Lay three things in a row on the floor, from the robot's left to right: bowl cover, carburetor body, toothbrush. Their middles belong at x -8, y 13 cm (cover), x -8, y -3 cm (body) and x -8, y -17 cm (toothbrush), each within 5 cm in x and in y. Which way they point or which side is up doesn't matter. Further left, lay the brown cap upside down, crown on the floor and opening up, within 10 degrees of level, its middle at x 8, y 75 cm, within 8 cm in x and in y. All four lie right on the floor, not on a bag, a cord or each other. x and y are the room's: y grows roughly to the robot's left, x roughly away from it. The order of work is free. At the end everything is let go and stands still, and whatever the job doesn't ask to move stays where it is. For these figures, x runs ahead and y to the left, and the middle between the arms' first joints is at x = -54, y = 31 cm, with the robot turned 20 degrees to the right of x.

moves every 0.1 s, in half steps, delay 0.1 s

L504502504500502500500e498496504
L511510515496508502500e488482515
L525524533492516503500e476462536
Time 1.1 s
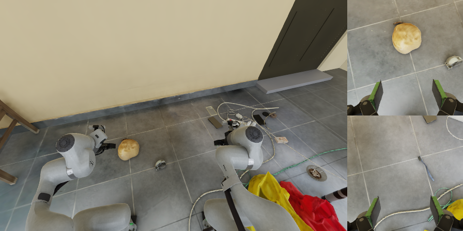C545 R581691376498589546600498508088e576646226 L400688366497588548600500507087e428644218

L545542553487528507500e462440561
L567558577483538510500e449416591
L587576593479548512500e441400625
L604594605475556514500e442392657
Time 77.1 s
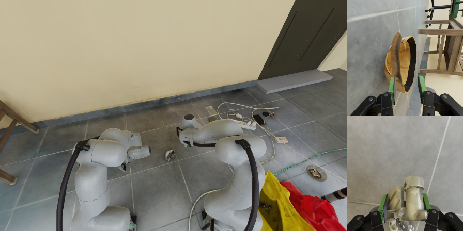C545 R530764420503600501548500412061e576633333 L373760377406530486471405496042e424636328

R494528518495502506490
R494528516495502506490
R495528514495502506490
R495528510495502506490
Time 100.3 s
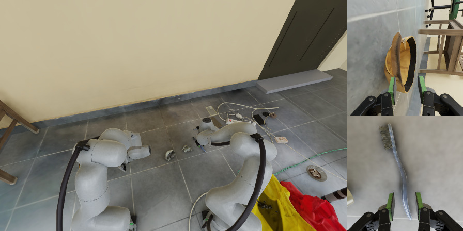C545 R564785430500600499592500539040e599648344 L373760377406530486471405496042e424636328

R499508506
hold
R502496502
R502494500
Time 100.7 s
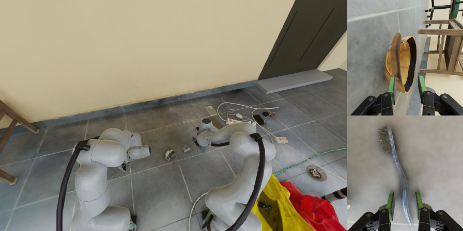C545 R564787431500600500592500539040e599649345 L373760377406530486471405496042e424636328

R500496498
R500496496
R500496496
R500496496
R500496496
R500496496
R500496496
R500496496
R500496496
R500496496
R500496496
R502496496
R502498496
R502498496
R502498496
R502498496
R502498496
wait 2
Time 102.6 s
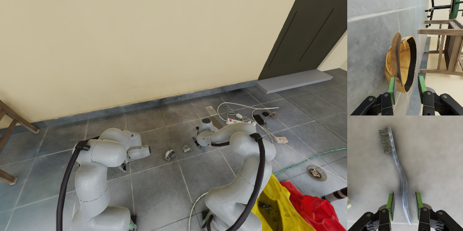C545 R564786431500600501592499539040e599649344 L373760377406530486471405496042e424636328

hold
R507462493
R514424485
R520382476
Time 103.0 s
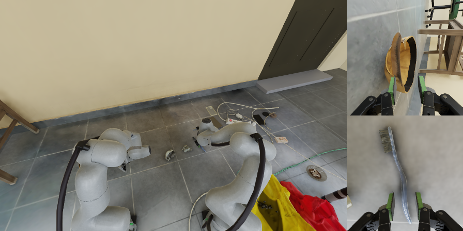C545 R564784431500600501592499539040e599646341 L373760377406530486471405496042e424636328

R525354466
R528342461
R528342459
R517390466
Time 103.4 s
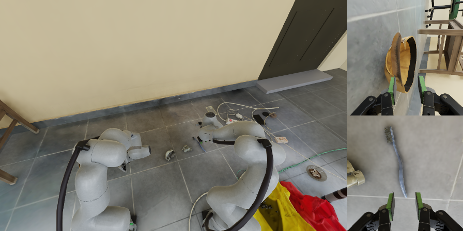C545 R568762428500600501592500539040e597636331 L373760377406530486471405496042e424636328

R508438477
R499478488
R490496495497500506500
R490498503497500508500
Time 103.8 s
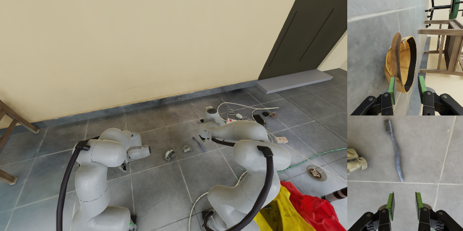C545 R570754424504600501592496539040e592630323 L373760377406530486471405496042e424636328

R493496507499500508500
R495494510
R497494510
R495494512
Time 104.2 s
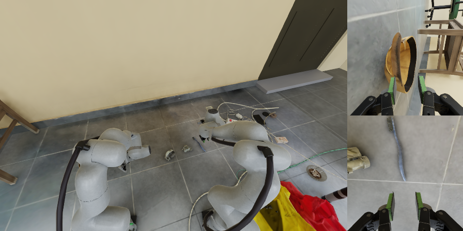C545 R570754424501600500592499539040e592630323 L373760377406530486471405496042e424636328

R495496510
R495498506
R496502504
R496504502
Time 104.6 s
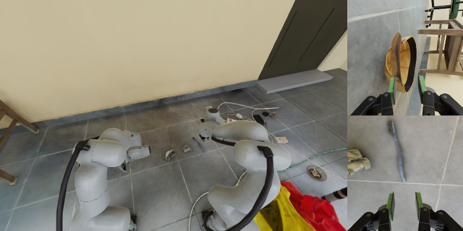C545 R570753425501600501592499539040e592630323 L373760377406530486471405496042e424636328

R498504502
R498504502
hold
hold
hold
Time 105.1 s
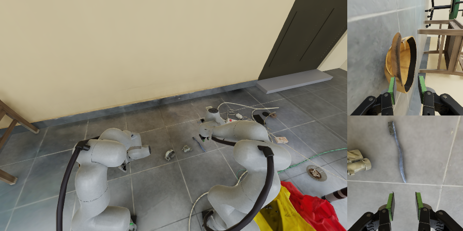C545 R569754425500600500592500539040e593630323 L373760377406530486471405496042e424636328

hold
hold
hold
hold
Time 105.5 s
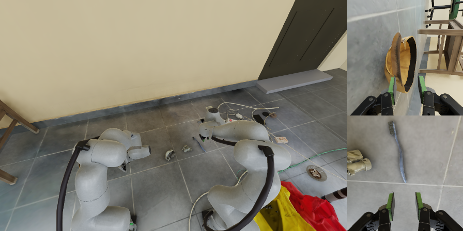C545 R569754425499600500592500539040e593630323 L373760377406530486471405496042e424636328

hold
hold
hold
hold
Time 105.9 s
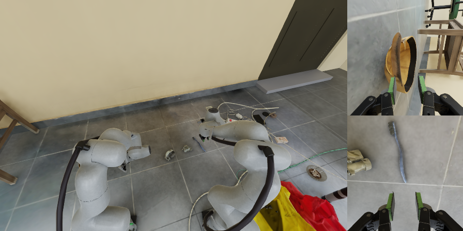C545 R569754425499600500592500539040e593630323 L373760377406530486471405496042e424636328

hold
hold
hold
hold
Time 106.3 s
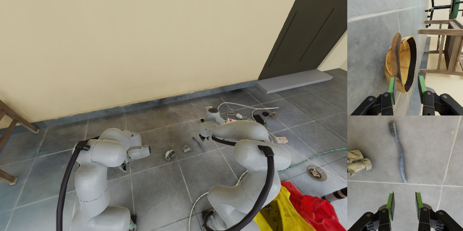C545 R569754425499600500592500539040e593630323 L373760377406530486471405496042e424636328

hold
hold
hold
hold
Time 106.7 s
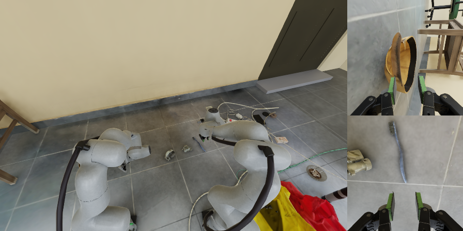C545 R569754425499600500592500539040e593630323 L373760377406530486471405496042e424636328

done
